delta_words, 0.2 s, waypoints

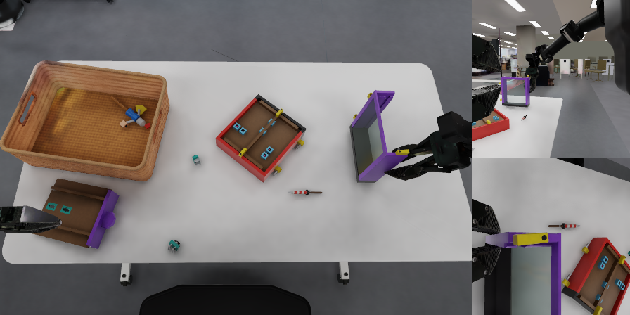R 385 767 297, -59 81 0, 1 0 100, 13. L -301 583 127, 99 14 5, -14 99 -3, 18. Camera 872, 2 92 39, 100 -2 0

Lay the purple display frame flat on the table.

R down 6 tipaway 0 close 13 L tipaway 0 open 1
